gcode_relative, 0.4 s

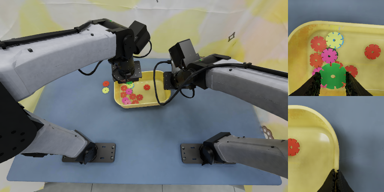R 278 -93 64, 39 19 -90, 11 -98 -16, 3. L 274 80 99, 19 5 -98, 17 -99 -1, 31. Camera -13 7 538, 44 2 -90, 1 -100 -2

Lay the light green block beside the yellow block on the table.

T1 G91 G1 X0.0 Y0.0 Z0.0 A0.0 B0.0 C0.0 S0.0
T2 G91 G1 X-27.1 Y70.6 Z2.7 A-1.1 B6.0 C-2.0 S27.8
